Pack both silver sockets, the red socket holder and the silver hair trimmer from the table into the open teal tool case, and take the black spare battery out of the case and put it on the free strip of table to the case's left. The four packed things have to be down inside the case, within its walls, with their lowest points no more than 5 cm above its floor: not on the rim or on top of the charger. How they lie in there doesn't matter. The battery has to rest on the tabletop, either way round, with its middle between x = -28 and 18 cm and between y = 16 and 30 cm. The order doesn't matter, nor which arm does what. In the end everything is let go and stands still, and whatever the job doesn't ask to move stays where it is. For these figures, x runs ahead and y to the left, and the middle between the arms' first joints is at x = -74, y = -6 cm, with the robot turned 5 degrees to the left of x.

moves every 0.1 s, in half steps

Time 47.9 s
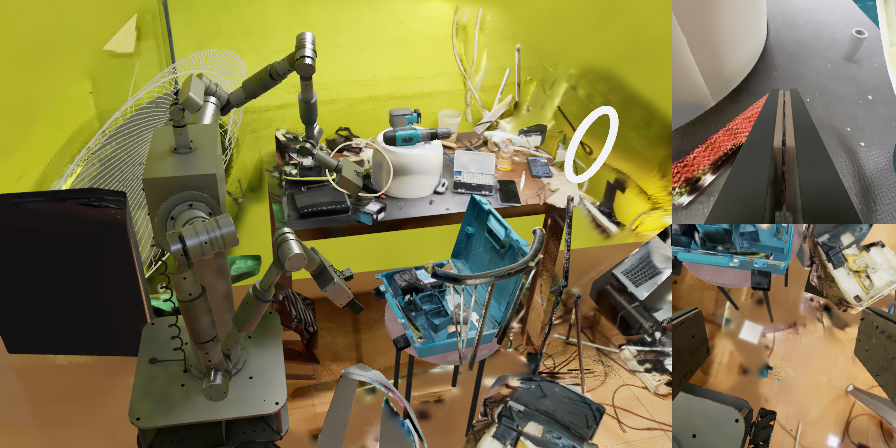C534 R510763552552582523540500408075e428778510 L537780707582556491494493400000e477651683

L485500494
L488488496
L490476499
L496484497
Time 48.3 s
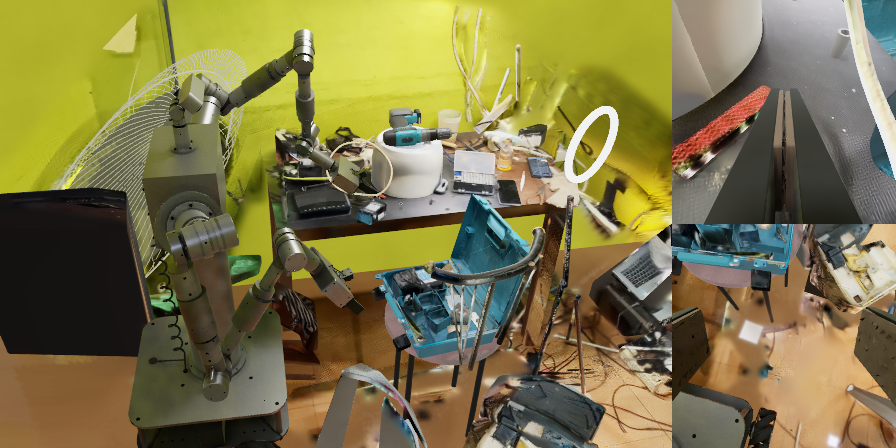C534 R510763552552582523540500408075e428778510 L535777706582556491494493400000e476649682

L497494504501504504514e493490495
L494498511505508509514e492484501
L494496511505508509505
L495496507503506508500
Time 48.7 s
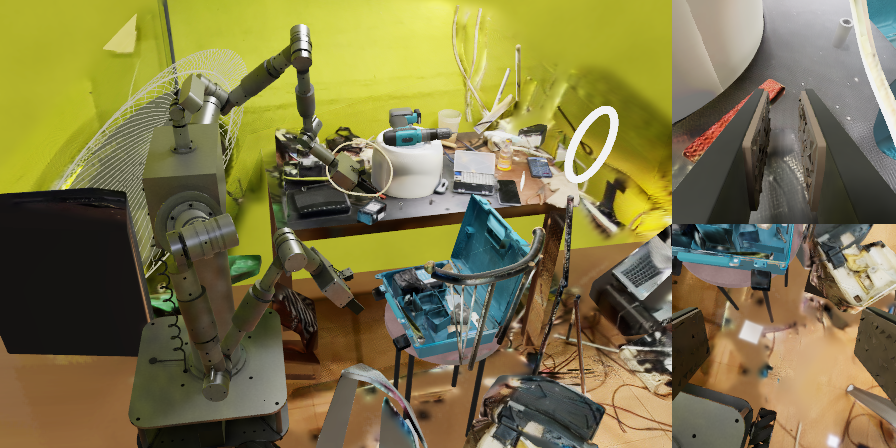C534 R510763552552582523540500408075e428778510 L533777708578561488489495401014e475646683

L497496508503506507514
L497498508503506507514
L497498508503504507500
L497498506503504505500
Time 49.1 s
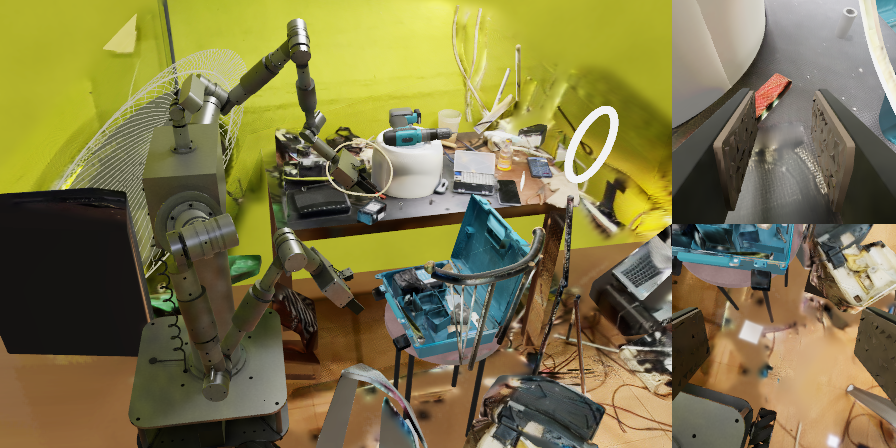C534 R510763552552582523540500408075e428778510 L532776709575565487486497401028e474642685

L497498506503504505500
L497498506501504504500
L497498504
L497498504502502502514
